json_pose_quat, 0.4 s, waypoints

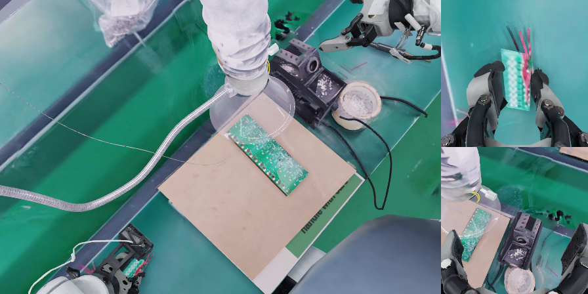R 357 -461 341, 76 28 -59, 36 -93 2, 120. L 358 114 12, 1 -36 -93, -100 -4 0, 30. Camera 212 -17 945, 20 -22 -95, -74 -67 0
{"right": {"position": [0.357, -0.461, 0.341], "rotation": [0.074, -0.876, -0.166, -0.446], "gripper": 0.120}, "left": {"position": [0.358, 0.114, 0.012], "rotation": [0.128, 0.707, -0.682, 0.133], "gripper": 0.030}}

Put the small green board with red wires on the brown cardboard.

{"left": {"position": [0.355, 0.110, 0.037], "rotation": [0.127, 0.704, -0.687, 0.130], "gripper": 0.013}}
